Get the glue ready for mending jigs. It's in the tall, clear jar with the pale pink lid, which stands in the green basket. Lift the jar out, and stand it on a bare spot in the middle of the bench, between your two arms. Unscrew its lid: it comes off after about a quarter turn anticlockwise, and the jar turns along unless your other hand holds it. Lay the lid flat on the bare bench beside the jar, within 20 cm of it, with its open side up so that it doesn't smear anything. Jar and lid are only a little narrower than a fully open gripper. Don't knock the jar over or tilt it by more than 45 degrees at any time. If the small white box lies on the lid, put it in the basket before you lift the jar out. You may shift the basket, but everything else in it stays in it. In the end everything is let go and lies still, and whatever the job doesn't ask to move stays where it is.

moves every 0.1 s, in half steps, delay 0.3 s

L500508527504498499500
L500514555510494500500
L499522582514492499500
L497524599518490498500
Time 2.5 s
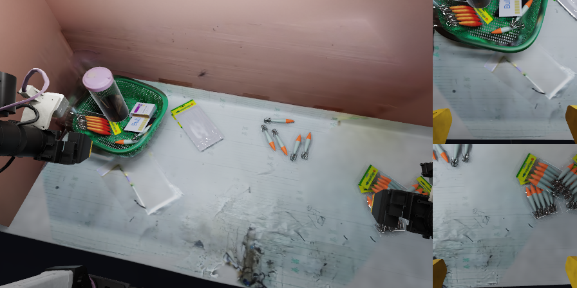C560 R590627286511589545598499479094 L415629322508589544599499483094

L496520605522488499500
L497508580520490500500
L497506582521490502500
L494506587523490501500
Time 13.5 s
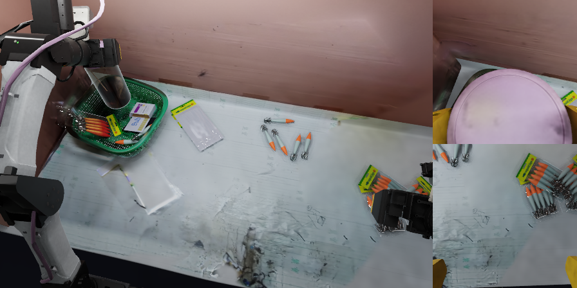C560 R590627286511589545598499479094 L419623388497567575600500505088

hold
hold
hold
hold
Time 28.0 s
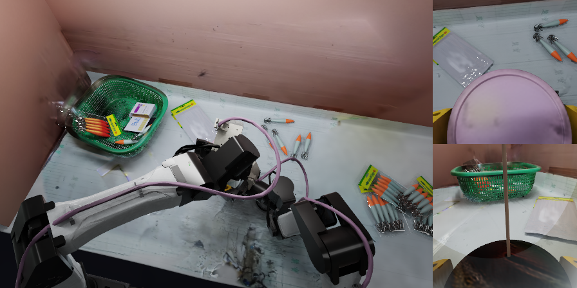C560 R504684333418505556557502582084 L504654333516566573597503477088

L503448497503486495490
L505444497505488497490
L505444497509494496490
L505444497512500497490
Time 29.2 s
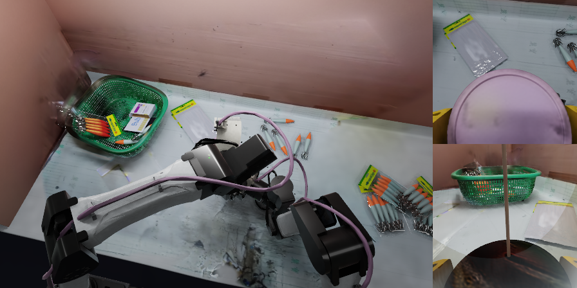C560 R503682334418503557557499582084 L503652333500568573600502497088

R501524496491500498490 L505472503507502494490
R501526496491500496490 L503476503507500494490
R501526496493500495490 L503476503505500493490
R501526496493500495490 L503478503505500493490
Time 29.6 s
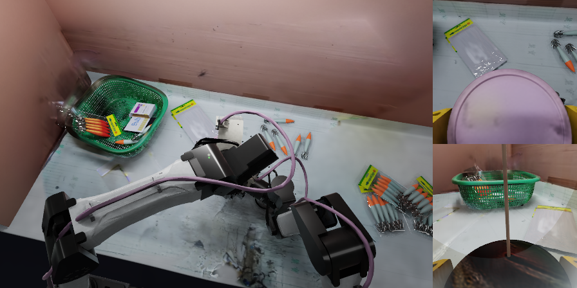C560 R503680334418501557557499582084 L504650332501568574600504496088

R501524496493500495490 L503478503505500493490
R501522496493500497490 L503478503505500493490
R501522496493500497490 L502480502505500493490
R501522496493500497490 L501480504505500493490
R501524496493500495490 L501482504505498493490
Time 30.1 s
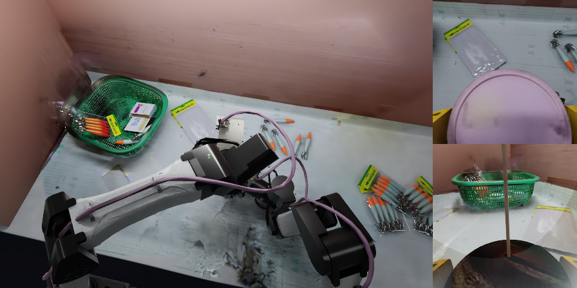C560 R503680334418501557557499582084 L504650333501567574600504495088

R501526496491500496490 L501484504505498493490
R501526496491500496490 L501486506505496493490
R501528496491498496490 L501486506505496493490
R501530494491498496490 L501490506503496495490
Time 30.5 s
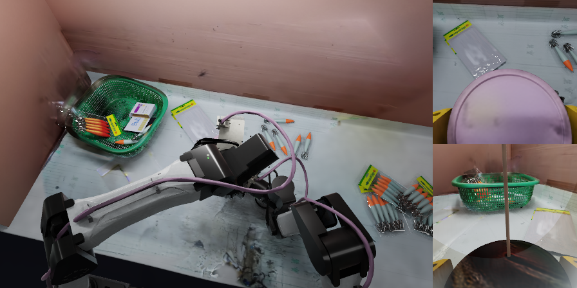C560 R503680334418500557557498582084 L504649332502567574600504494088

R499532494489498496490 L499492506503496495490
R499532494489498496490 L499492506503496495490
R499532494489498494490 L499494504
R496502493 L501516504
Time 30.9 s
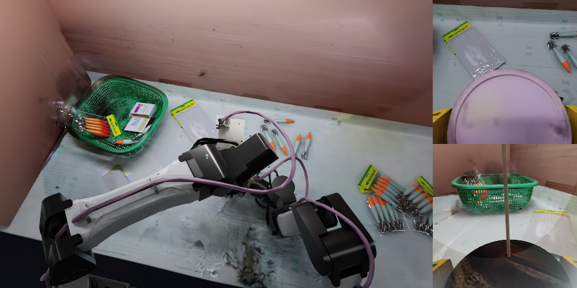C560 R503679334418499557557498582084 L504649332503567574600503494088

R500500500500500500490 L500500500500500500490
L500500500500500500490
hold
L498504502
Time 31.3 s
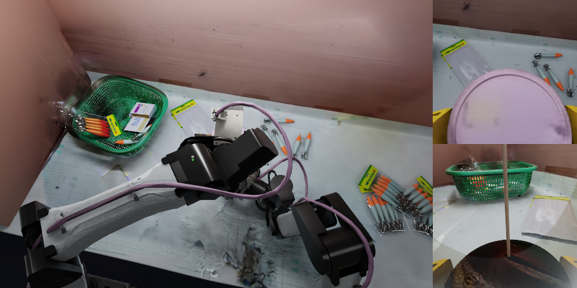C560 R504684334419506558558501581084 L505636331510559580599493492088

L498510502
L500520502
L500524502495500505490
L500524502495500505490
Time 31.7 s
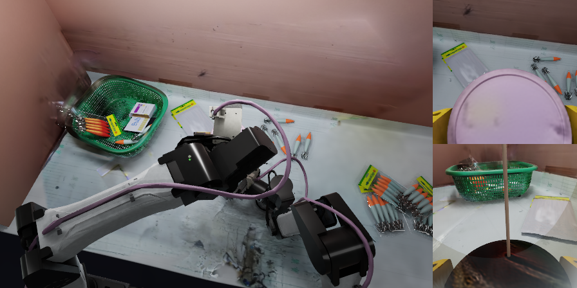C560 R504684334419506558558501581084 L505633331511557581599492492088

R500500500500500500514 L503520503491502496490
R500500500500500500512 L503514505487506488490
R514496491500500500511 L507508505482512475490
R522472479507496505500 L509500504478516464490
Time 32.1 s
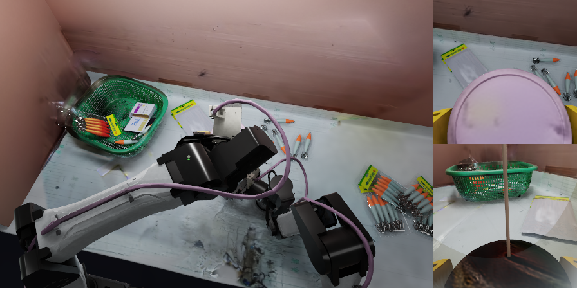C560 R504684334419506558558501581084 L505633331511557581599491492088

R539454465511492504500 L509498502474518456490
R550432456515490505500 L516498501473520453490
R553412452520488506500 L522506497473522451490
R553406450522486508500 L527510494471524451490
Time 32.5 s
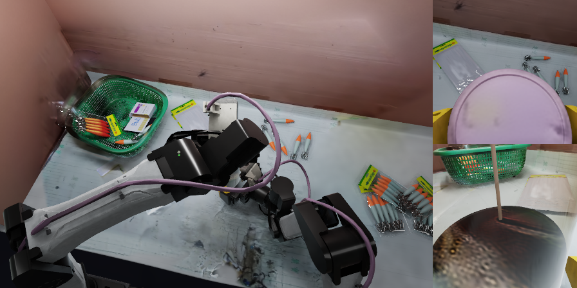C560 R508692333422516560562506578094 L505632332520560577598481489088

R543396452524484509500 L527510494471524449490
R538390451524482509500 L529504492472524447490
R524374460526482509500 L529500492472524445490
R510362469528484508500 L528496490474526444490
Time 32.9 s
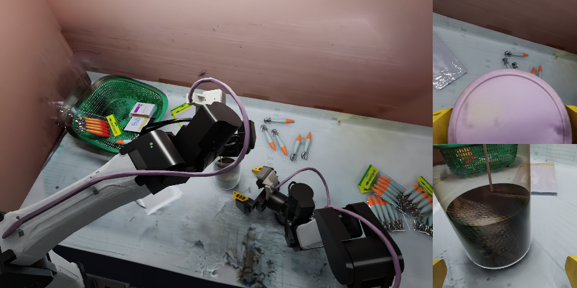C560 R520691326424521561564508577094 L505630333539561569590459486088

R493358477527486511500 L529492492473526442490
R486362481523488511500 L528490490474526444490
R482368483519488512500 L528486490473526442490
R483370485517490513500 L528484488475528442490
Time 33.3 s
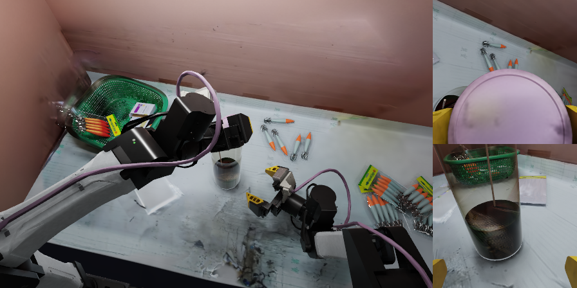C560 R527679322423517562563506577094 L506630333557557559577438485088

R481364490517492515500 L526484486475528442490
R480356494519492514500 L524480487475528442490
R479352496521494514500 L524474487477528442490
R479352496519494514500 L521470485477528442490
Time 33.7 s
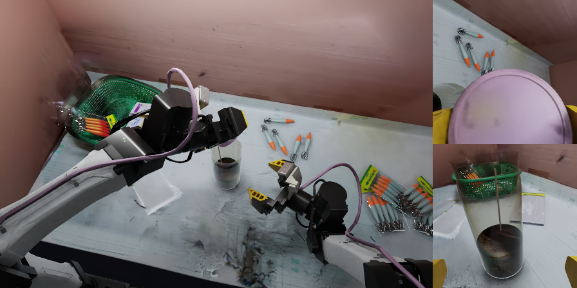C560 R527666320423515562563504577094 L507630334574548548559420488088

R480380494519494512500 L517472484484524456490
R479388496517494513500 L515472484485522458490
R477394497517494511500 L513474485487522460490
R475386499519492512500 L510486488486520462490
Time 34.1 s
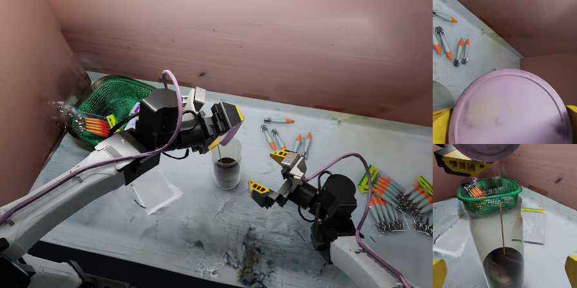C560 R526652321423511563563504577094 L508629334586533538538408495088

R480388494523492511500 L506492490488518474490
R480394494523492511500 L506494490489516476490
R478402494521492510500 L507498492489516480490
R474400495521492510500 L507508492488516482490
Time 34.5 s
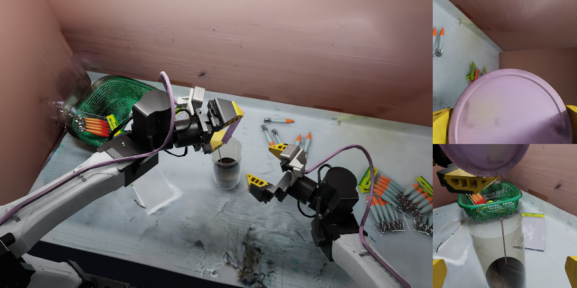C560 R524647322423511563564506577094 L509626334593520532522402498088

R476400495523492511500 L505516495488514484490
R478402494523492511500 L505520497489514486490
R480402494525492511500 L506526499489514488490
R478400494525492511500 L506528499488514490490
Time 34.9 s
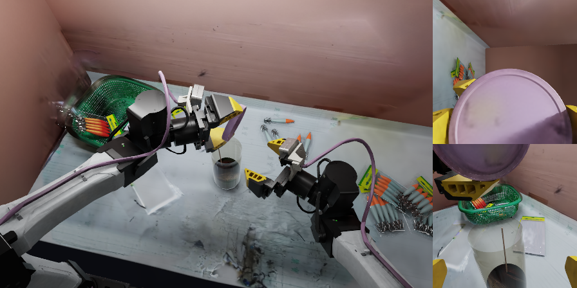C560 R523643324423512563564506577094 L510622333595511528512401499088

R478400492525492511500 L506528499488512490490
R481408490525492511500 L506530499489512494490
R485412489525492511500 L506532499491510498490
R487416486525492511500 L504534499492510500490
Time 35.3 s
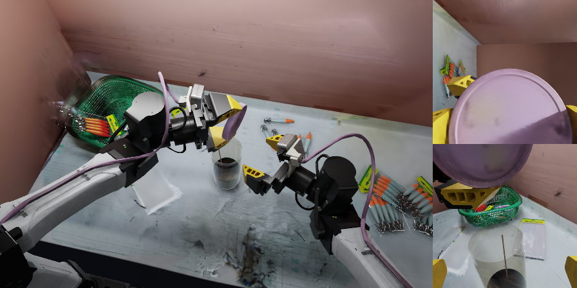C560 R522641325423512563564506577094 L510620333596505526505400501088

R487414486525492511500 L504534499492508500490
R487414486525492511500 L504536499492508502490
R487412486527492513500 L502534502492506502490
R487418488527492511500 L502520500496506501490
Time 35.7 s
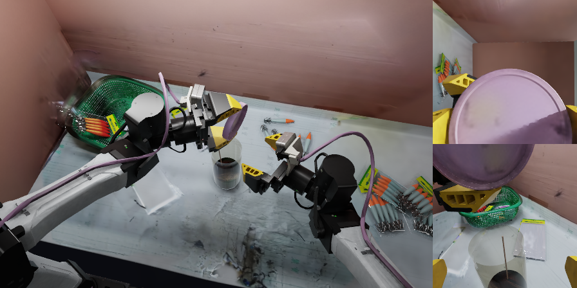C560 R521641325424513563564507576094 L510620333597503525503400501088

R490432490524492509500 L500506498
R492454493518494506500 L500496498
R497474497511496504500 L500496498
R498488498508498500500
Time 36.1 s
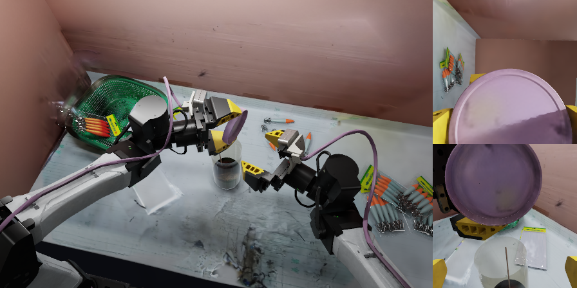C560 R520634324423508563563505577094 L511625333597505522504400505088

R500494500
hold
hold
hold
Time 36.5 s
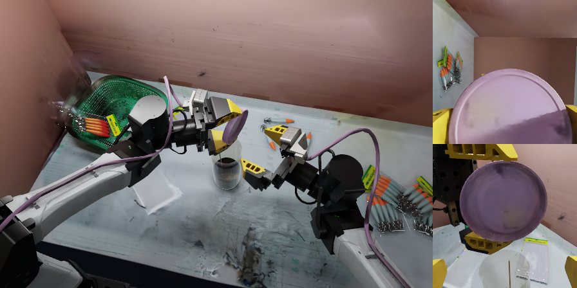C560 R519630324421502561561502579094 L511624332598504521503400504088

hold
hold
hold
R500504502
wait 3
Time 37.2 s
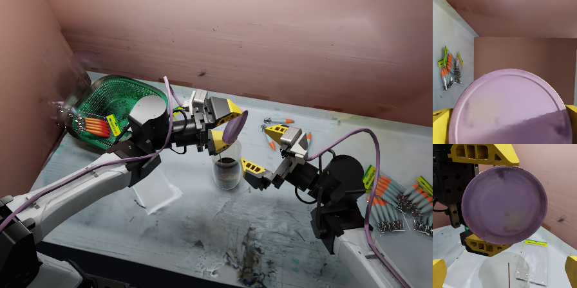C560 R519629324421501561561501579094 L511624332598504521503400505088

R490502510
R478502519
R458502534
R449512548494502501500
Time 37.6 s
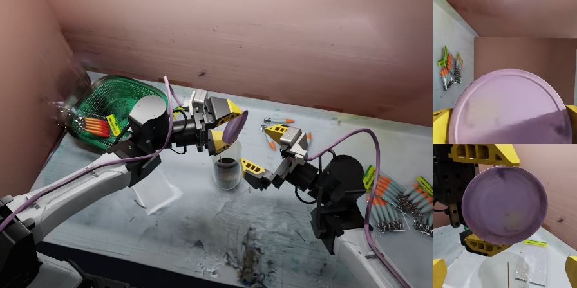C560 R519629324421501561561500579094 L511624332598504521503400505088

R450520552492504500500
R458520550492506500500
R469516544494508499500
R482516530494506499500
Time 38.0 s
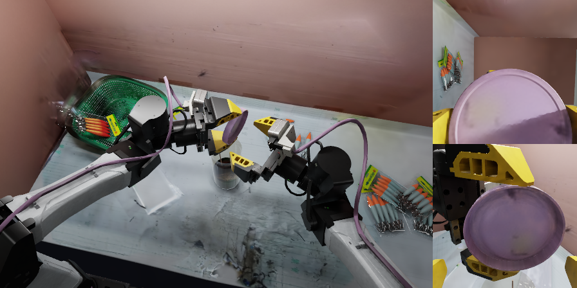C560 R512627327419500559559499581094 L511624332598504521503400505088

R492508518494504499500 L505500493
R496498511494502499500 L508500488
R498488509 L508500488
R498476509 L507500486
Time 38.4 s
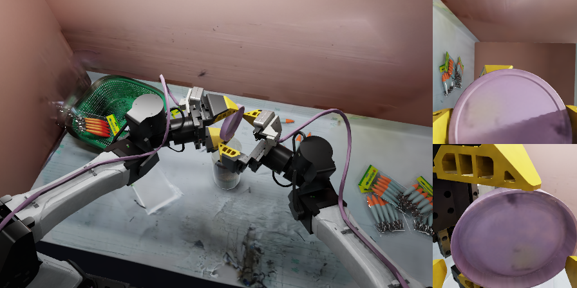C560 R507627332420501560560499580094 L509624335597504524503400505088

R499474506 L509500486498506500490
R499470504 L509500484498506500490
R500472502505502503500 L509500484498508500490
R500472502507502503500 L509500484498508500490
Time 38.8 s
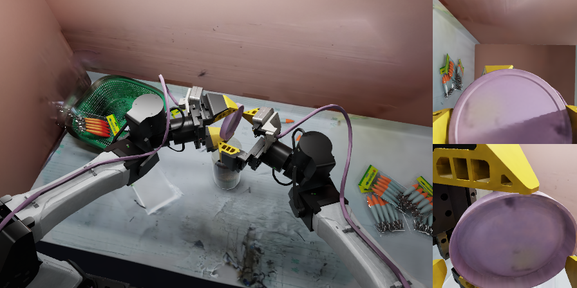C560 R507626333420504560560502580094 L509624336597504526503400504088

R500472502507502503500 L509500484498508500490
R500472502507502503500 L509500484498508500490
R500472502509502504500 L507500484498508500490
R500472502509502504500 L507500484498508500490
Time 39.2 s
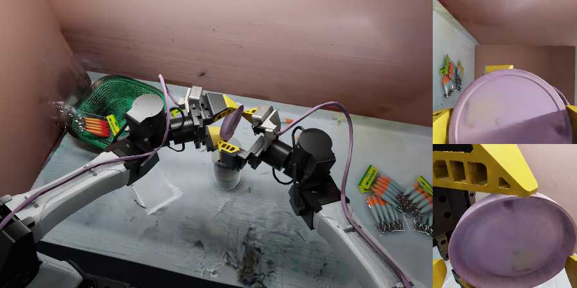C560 R507626333420505560560503580094 L509624336596504526503400504088

R500472502509502504500 L507500486498508500490
R500472502509502504500 L507500486498506500490
R500472502509502504500 L507500486498506500490
R500474502509502502500 L507500486498506500490
R500474502509502502500 L505500487498506500490
R500474502509502502500 L505500487498506500490
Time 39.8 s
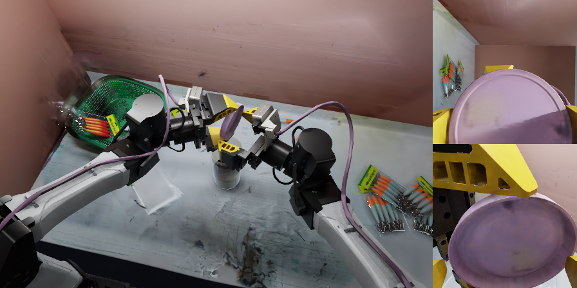C560 R507626333420506560560504580094 L509624336596504526503400504088

R500474502509502502500 L507502486498506500490
R500476502509502502500 L507502486498506500490
R500476502509502502500 L505502487498506500490
R500478502509502502500 L507504486498506502490
R500478502509502502500 L507504486498506502490
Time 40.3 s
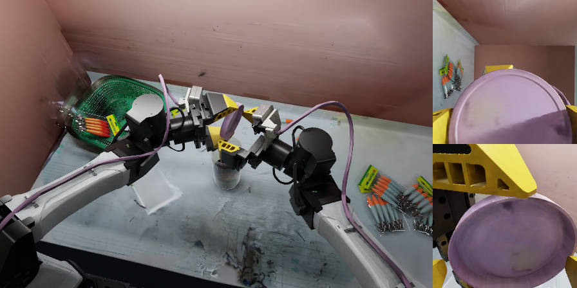C560 R507626333420506560560504580094 L509624336596504526503400504088

R500478502509502502500 L505504487498506502490
R500478502509502502500 L507504486497506503490
R500478502509502502500 L505504487497506503490
R500478502509502502500 L505504487497506503490
R500478502509502502500 L505504487497506503490
R500478502509502502500 L505504487497506503490
R500478502509502502500 L505504487497506503490
R505484497509502502500 L505504487497506503490
R511490494509502502500 L505504487497506503490
R518498488509502502500 L505506487497506503490
R523508485507502503500 L505508487497506503490
R525516484507502503500 L504510491497506503490
R518514490506500501500 L499508496
R517514494 L496506501
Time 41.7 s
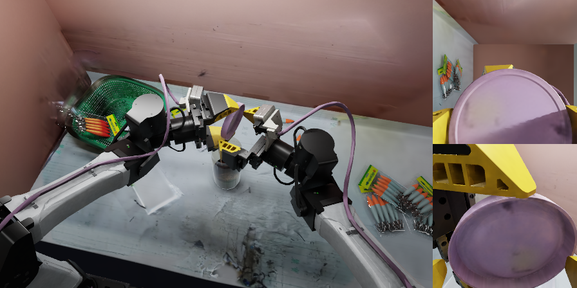C560 R507625332421505561561503579094 L510623335597503525502400503088

R518518496 L495502505
R519522494 L495502505
R517532492 L492496518502490500490
R522544495494504499500 L484492538505482497490
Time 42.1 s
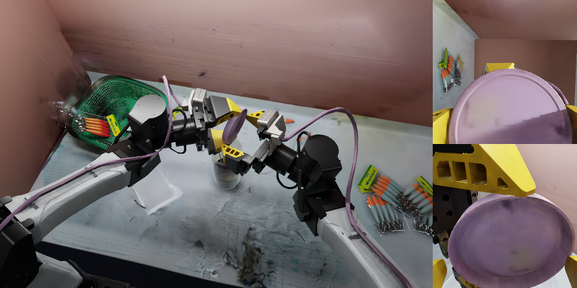C560 R509625331420503560560502580094 L511624332598505520504400505088

R522544497492504500500 L482490541505480497490
R520546500489504498500 L486490538505480497490
R518546500487504499500 L487490536505482497490
R518546500487504497500 L488490531505484497490
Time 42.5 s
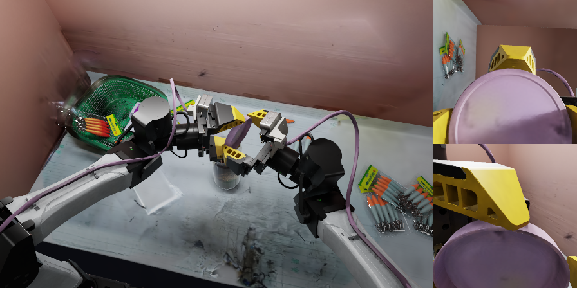C560 R509624330419499559559498581094 L512626328599506513506400507088

R514548499485502497500 L491490524505488497490
R512550497485502497500 L497492513503492497490
R507544496485500497500 L501494506
R503530497489500498500 L502498502
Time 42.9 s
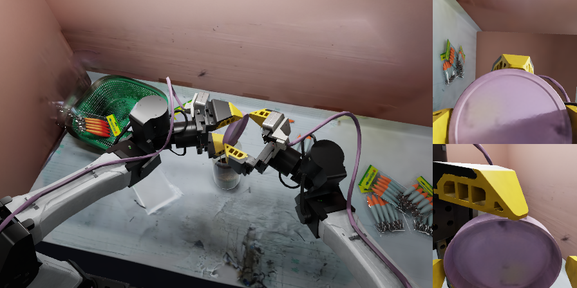C560 R511624330420497560560497580094 L511625331598506518505400507088

R502516498494500499500
R500510498
R500508500 L501502496
hold
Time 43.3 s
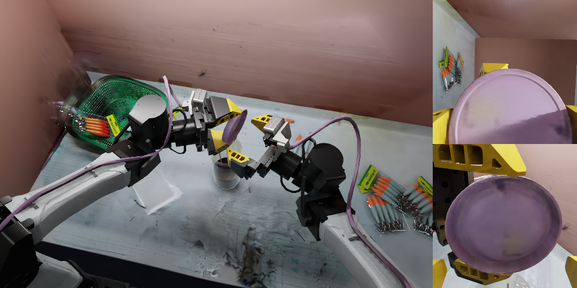C560 R512629330421501561561500579094 L510624333598505521504400505088

hold
hold
hold
R491500506498498500500
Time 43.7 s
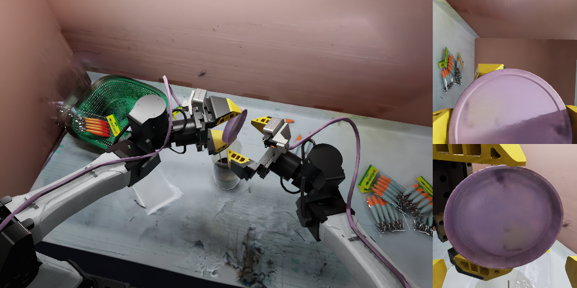C560 R512630330421502561561501579094 L510624333598505522504400505088

R484500512498496500500
R472498522500494500500
R464498532500492500500
R465500528500494500500
R473504518
R484504510
R488492509
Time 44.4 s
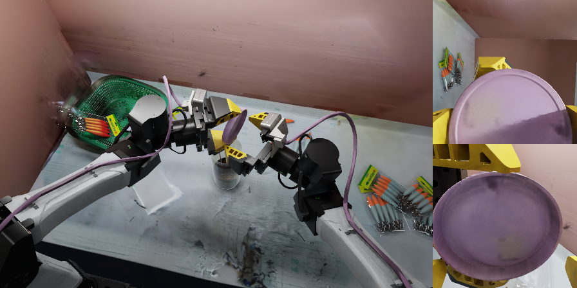C560 R510629332420502560560501580094 L510624333598505522504400505088

R490482508
R490470508
R491460506
R491462504
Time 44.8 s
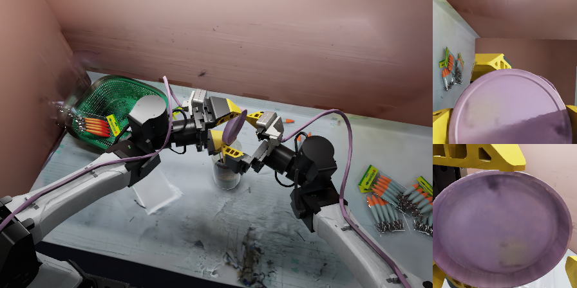C560 R509630333420502559559501580094 L510624333598505522504400505088

R492462502
R492462502
R494464499506498501500
R494464499509500502500
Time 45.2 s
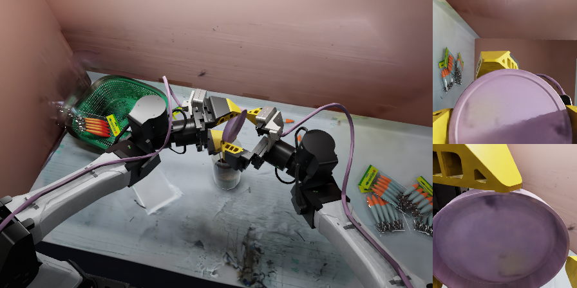C560 R508628334419504559559503581094 L510624333597505522503400505088

R494464499509500502500
R496464499509500502500
R496464499509500502500
R496468499509500502500
